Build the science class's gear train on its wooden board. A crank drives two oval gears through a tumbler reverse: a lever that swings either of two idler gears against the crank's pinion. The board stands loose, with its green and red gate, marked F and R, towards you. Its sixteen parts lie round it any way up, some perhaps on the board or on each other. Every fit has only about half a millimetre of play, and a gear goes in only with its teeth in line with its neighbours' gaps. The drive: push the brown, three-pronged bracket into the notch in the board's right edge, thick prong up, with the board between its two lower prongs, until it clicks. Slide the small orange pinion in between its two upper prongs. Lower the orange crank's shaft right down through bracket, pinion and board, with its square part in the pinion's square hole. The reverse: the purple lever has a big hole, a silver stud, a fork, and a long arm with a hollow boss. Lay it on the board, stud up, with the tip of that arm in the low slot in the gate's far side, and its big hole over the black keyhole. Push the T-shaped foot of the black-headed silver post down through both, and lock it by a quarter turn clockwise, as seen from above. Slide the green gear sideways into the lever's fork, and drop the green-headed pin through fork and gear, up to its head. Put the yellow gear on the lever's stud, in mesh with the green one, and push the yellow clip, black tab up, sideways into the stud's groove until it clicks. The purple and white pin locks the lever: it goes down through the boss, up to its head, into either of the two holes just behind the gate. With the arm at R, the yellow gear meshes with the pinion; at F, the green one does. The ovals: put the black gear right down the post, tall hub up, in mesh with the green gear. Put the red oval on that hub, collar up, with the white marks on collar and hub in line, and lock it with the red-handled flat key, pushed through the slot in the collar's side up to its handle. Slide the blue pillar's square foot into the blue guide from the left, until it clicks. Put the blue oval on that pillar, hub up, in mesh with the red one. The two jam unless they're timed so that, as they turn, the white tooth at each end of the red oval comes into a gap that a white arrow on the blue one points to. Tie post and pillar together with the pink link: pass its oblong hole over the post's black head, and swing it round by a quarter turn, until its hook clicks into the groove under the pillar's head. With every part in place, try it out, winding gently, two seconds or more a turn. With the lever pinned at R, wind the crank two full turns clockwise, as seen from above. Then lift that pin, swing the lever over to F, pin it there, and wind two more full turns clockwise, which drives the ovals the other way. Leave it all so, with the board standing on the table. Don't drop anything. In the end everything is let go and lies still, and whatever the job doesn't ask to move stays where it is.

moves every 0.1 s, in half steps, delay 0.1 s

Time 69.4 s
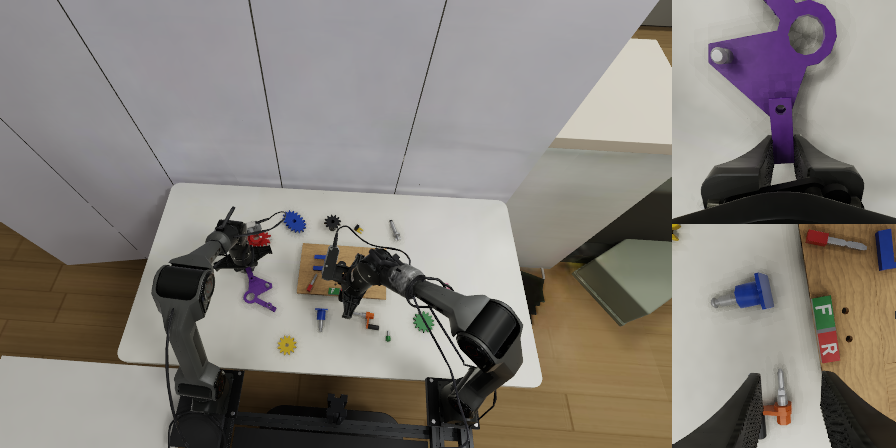C561 R506741331475597507521499598032 L434769360499600497408498461016

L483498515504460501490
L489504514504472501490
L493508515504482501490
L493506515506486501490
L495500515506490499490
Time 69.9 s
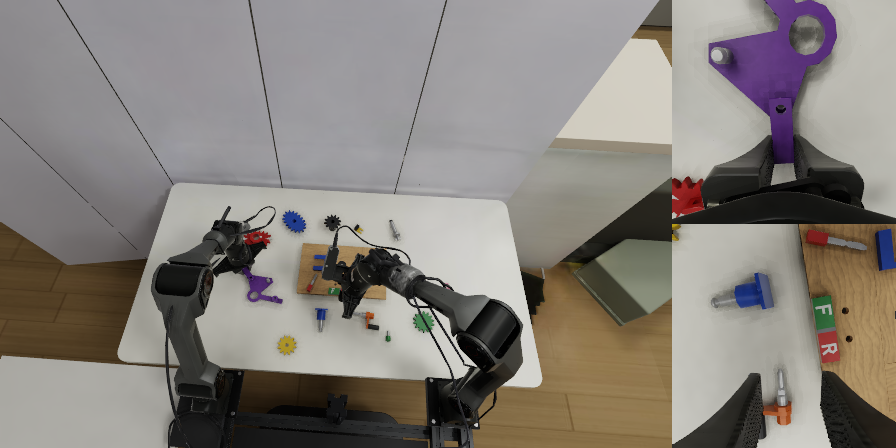C561 R506741331475597507521499598032 L431772360499600495419496442016

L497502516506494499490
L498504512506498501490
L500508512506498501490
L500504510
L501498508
